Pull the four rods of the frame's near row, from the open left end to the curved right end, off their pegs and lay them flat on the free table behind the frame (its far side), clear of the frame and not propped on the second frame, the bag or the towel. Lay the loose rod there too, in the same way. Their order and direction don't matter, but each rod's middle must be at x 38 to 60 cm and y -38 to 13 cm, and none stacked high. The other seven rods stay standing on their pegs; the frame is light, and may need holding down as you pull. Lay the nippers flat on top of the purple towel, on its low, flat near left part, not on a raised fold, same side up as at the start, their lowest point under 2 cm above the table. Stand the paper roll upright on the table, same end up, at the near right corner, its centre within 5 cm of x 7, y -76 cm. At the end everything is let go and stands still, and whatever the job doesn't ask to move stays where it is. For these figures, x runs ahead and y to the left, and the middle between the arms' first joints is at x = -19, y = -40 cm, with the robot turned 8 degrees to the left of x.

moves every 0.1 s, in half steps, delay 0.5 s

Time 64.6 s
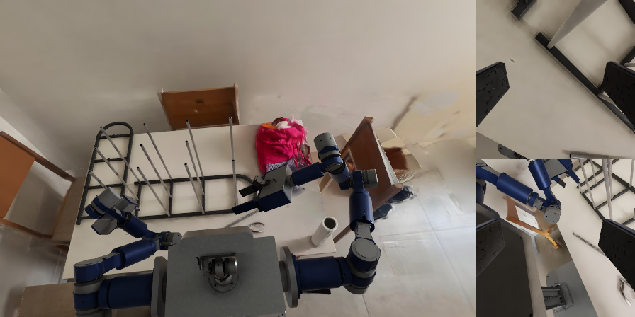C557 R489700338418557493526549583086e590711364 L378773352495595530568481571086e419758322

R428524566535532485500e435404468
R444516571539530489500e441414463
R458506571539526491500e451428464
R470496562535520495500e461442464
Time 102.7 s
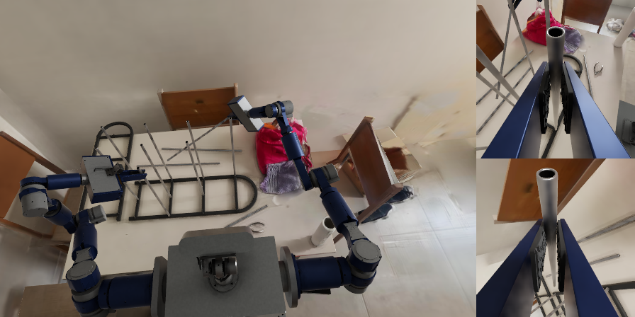C557 R485751460447570549543571445009e558718362 L414704365572557540549500413009e353730332

R497536484490508505493e499514494
R498506498
hold
hold
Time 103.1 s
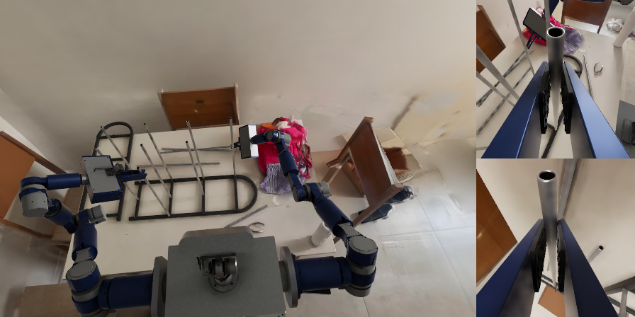C557 R486797449445577533502540408009e555730358 L414704365572557540549500413009e353730332

hold
hold
hold
hold
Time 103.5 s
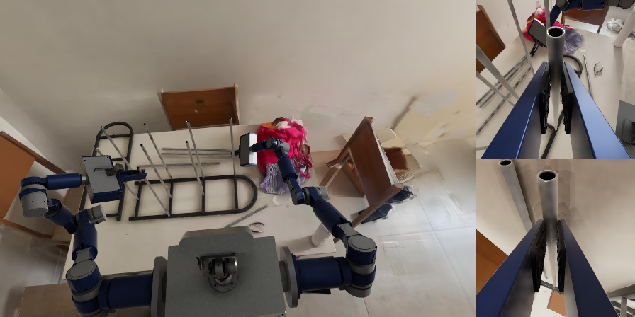C557 R485801448444576532497537407009e554733356 L414704365572557540549500413009e353730332

hold
hold
hold
hold
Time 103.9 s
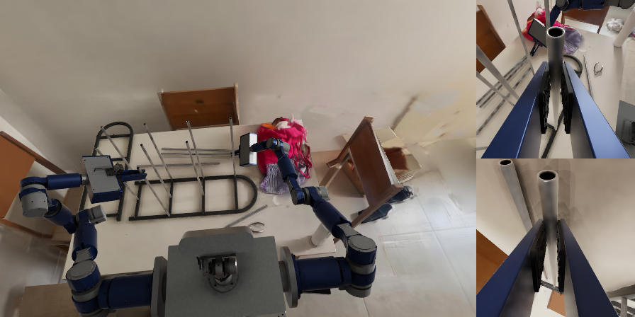C557 R485801448444576532497537407009e554733356 L414704365572557540549500413009e353730332

hold
hold
hold
hold
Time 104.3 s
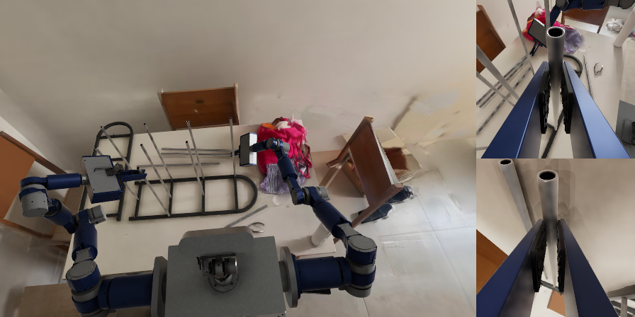C557 R485800448444576532497537407009e554733356 L414704365572557540549500413009e353730332

hold
hold
hold
R500502500
R500504500
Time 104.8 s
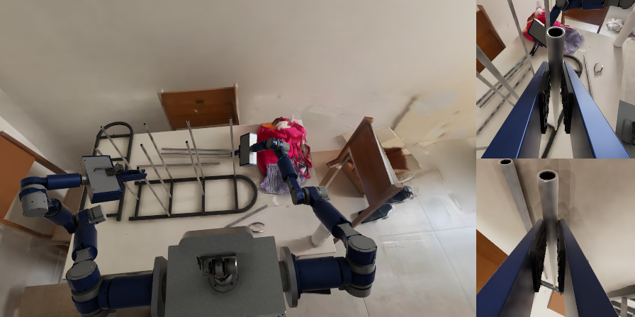C557 R485800448444576532497537407009e554733356 L414704365572557540549500413009e353730332

R500502500500500500514
R500500500500500500513
R500500500500500500506
hold
hold
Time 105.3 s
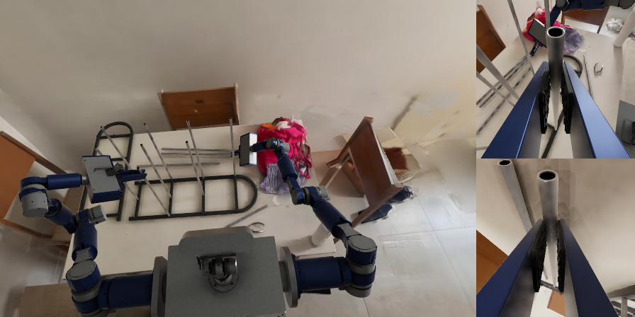C557 R485801448444576532497537407009e554733356 L414704365572557540549500413009e353730332

hold
R500492500500500500520
R500482500500500500520
R500478500500500500538
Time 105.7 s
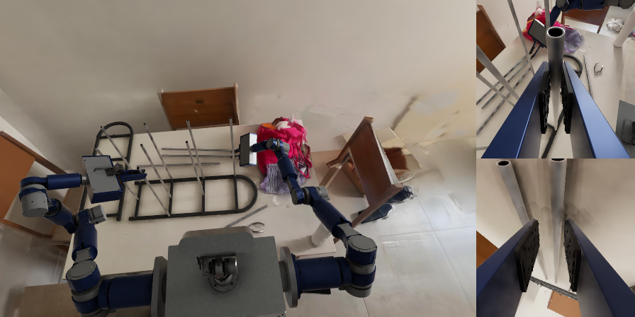C557 R485801448444576532497536407021e554733356 L414704365572557540549500413009e353730332

R500480500500500500532
R500488500500500500511
hold
hold
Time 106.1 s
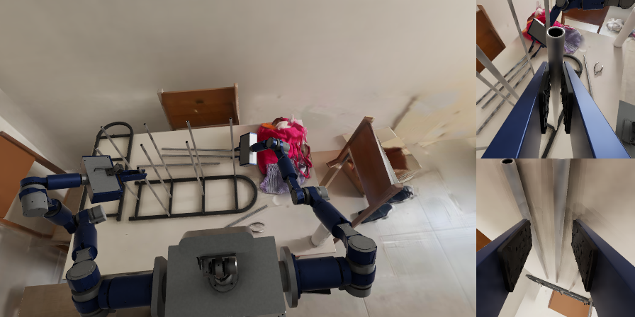C557 R485798448444576532497537407041e554733356 L414704365572557540549500413009e353730332

hold
R504498498502496498500e504504500
R513490489507482491500e512504501
R524480476514464481500e524502506
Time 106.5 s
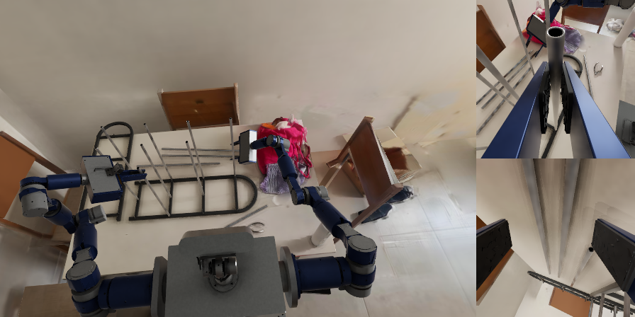C557 R485795449443576532496537407073e554733356 L414704365572557540549500413009e353730332

R538474461516450473500e536502507
R545474442519438468500e543500510
R553480424517430463500e549500508
R562490407513424461500e551496509
R571496398507422461500e551494509
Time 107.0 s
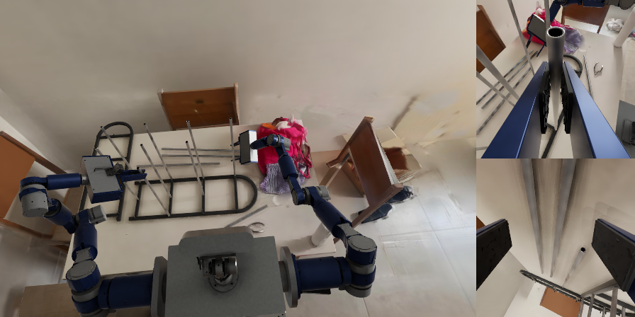C557 R487794445445579528513541410073e557734357 L414704365572557540549500413009e353730332

R577504396503428462500e548494506
R575506406499438468500e544496504
R563508425496452476500e532494503
R538504457497472486500e520496502
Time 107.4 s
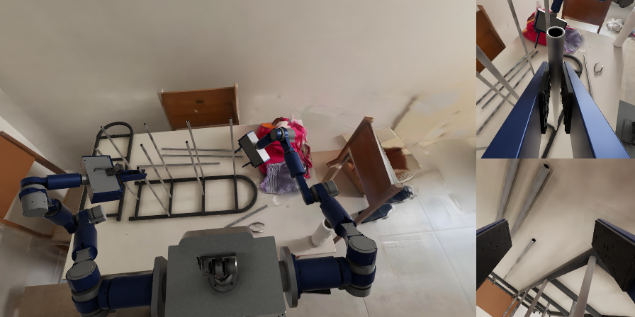C557 R498790429456589512565541436073e566734358 L414704365572557540549500413009e353730332

R515502485499490494500e506498501
hold
hold
hold
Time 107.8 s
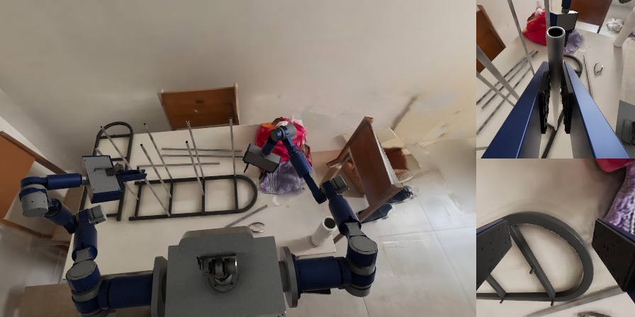C557 R513791409476597496594522475073e574733359 L414704365572557540549500413009e353730332

hold
R498496498504492500500e504500500
R491490491510476499500e508500501
R482486480520454498500e514498499
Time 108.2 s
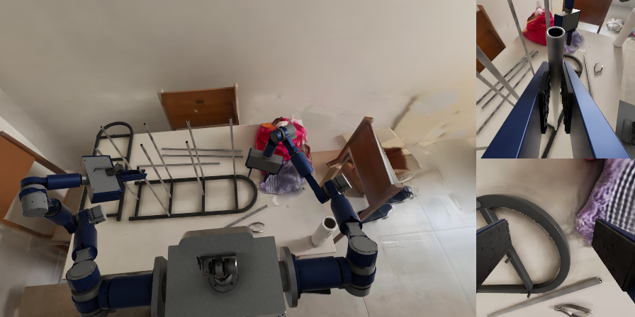C557 R515791407479598494596519479073e576732360 L414704365572557540549500413009e353730332

R473486462526432496500e520498500
R471490437529416492500e524498500
R472498411527404490500e528496500
R480510384523396488500e532494499
R494522361517392487500e532494499
R511530350511394487500e534494499
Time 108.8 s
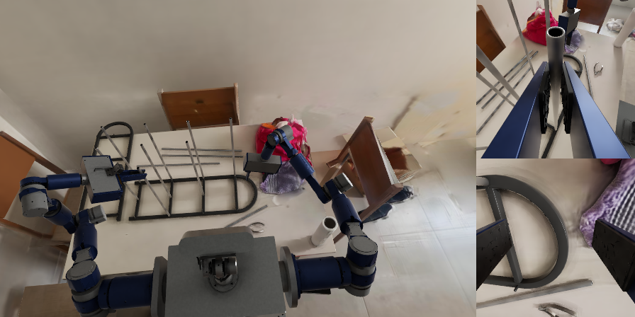C557 R511788403481598501597518515073e579732360 L414704365572557540549500413009e353730332

R529532352505404488500e530494499
R540528367501420490500e528494498
R539522395499440492500e520494498
R526512438498464496500e510496499
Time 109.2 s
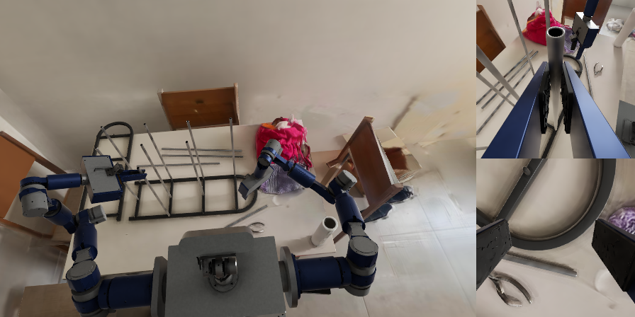C557 R507790379486599505558504581073e585731359 L414704365572557540549500413009e353730332

R510504477498486498500e504498500
R502500496
hold
hold
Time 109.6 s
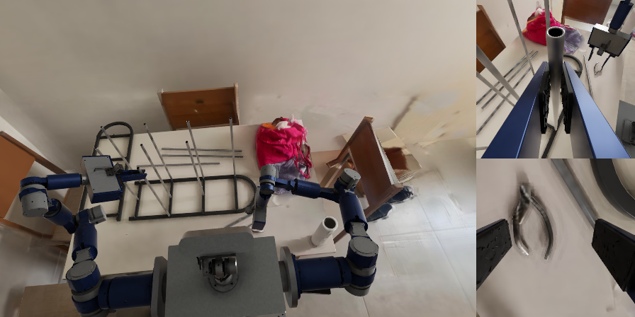C557 R514796351491600500501500600073e590730359 L414704365572557540549500413009e353730332

hold
R494512503500508500500
R489522507500514500500
R487524507500514500500
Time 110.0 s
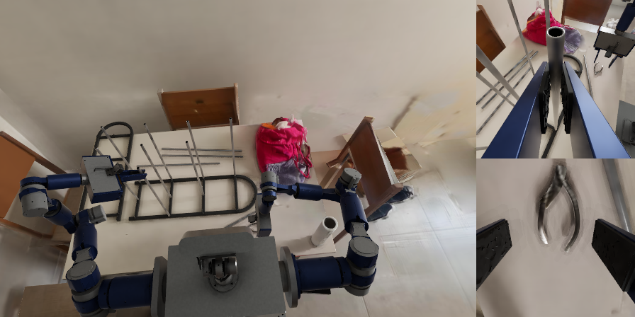C557 R515796348492600499495501600073e591730359 L414704365572557540549500413009e353730332

R494514503500508500500
R498514502
R500522502
R500520500
R500512498
R500510500
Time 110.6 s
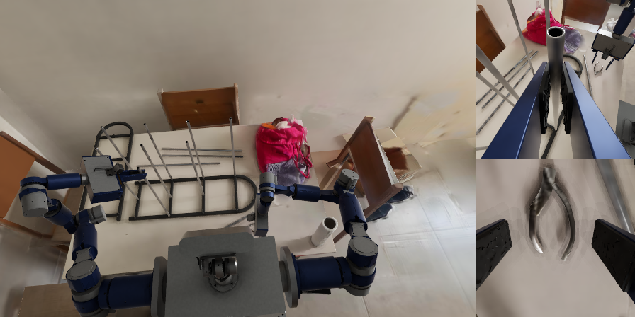C557 R513800350492600500504500600073e590732358 L414704365572557540549500413009e353730332

R500510500
R500508500
R500508500
R500504500500500500460
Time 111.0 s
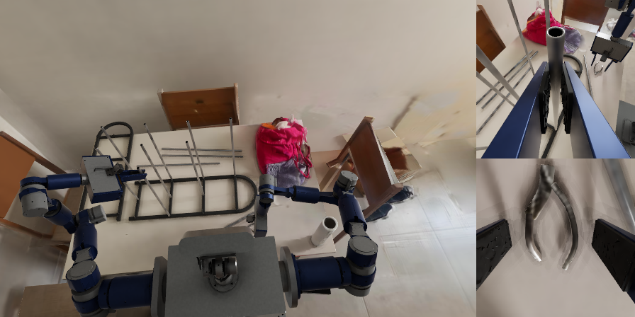C557 R513803350492600500504500600073e590733358 L414704365572557540549500413009e353730332

R500500500500500500460
R500502498500500500478
R500502498500500500484
R502500498500500500484
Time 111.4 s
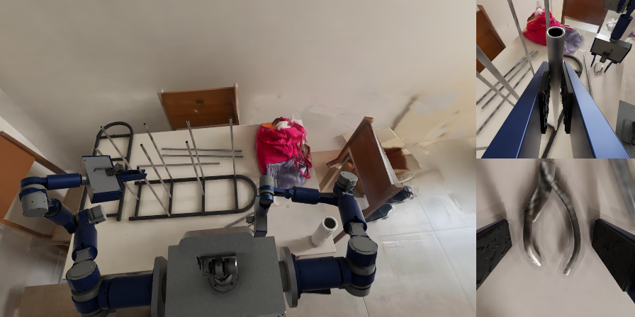C557 R513805350492600500504500600073e590734357 L414704365572557540549500413009e353730332

R500500500500500500484
R500490500
R500476500
R500472500
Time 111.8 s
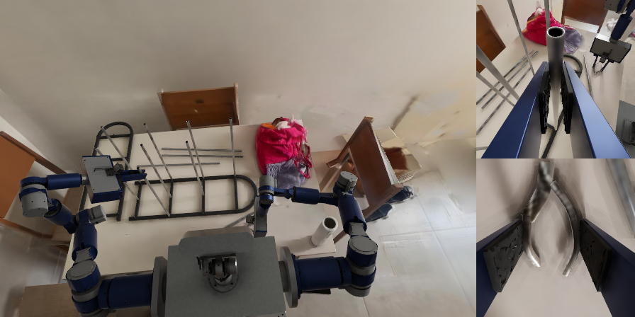C557 R513805350491600501504500600047e590734357 L414704365572557540549500413009e353730332

R500470502
R500470500
R500472500
R500480500
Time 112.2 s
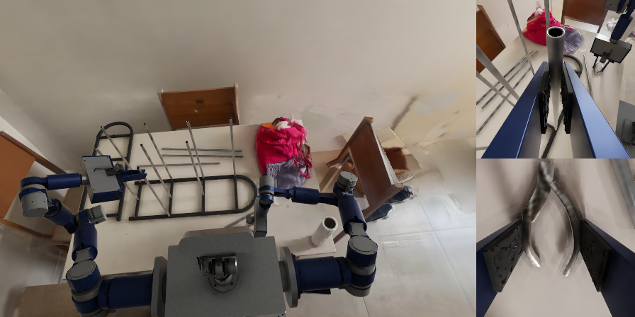C557 R513804350492600500504501600047e590734358 L414704365572557540549500413009e353730332

R500492500
hold
hold
hold
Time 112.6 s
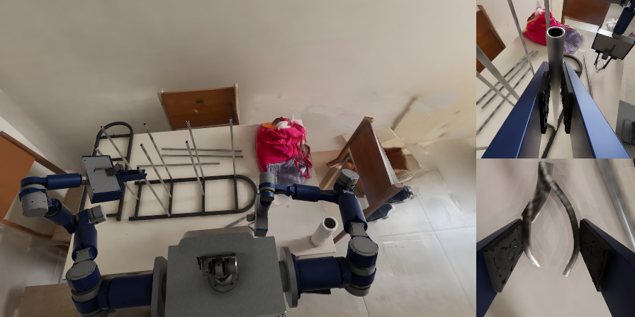C557 R513798350492600500504501600047e589731359 L414704365572557540549500413009e353730332

R500500518500502500490e502498500
R505502561500506500490e508496501
R516502610500512498490e518492502
R535502648502516498490e524488500
R558500666502518500490e530486501
R576500661500518500490e530484499
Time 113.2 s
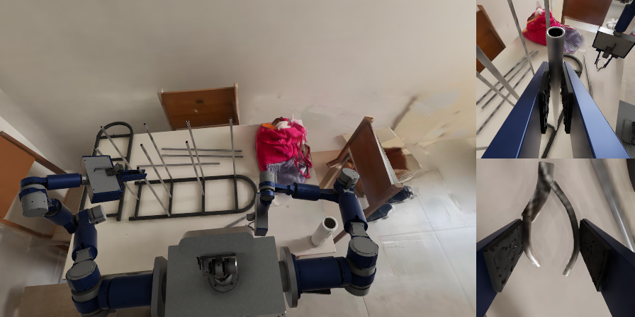C557 R513796350492600499504501600047e590730359 L414704365572557540549500413009e353730332

R584500640498516500490e526484500
R577500605498514502490e522488500
R551500561500510502490e516494497
R520500522e506498499
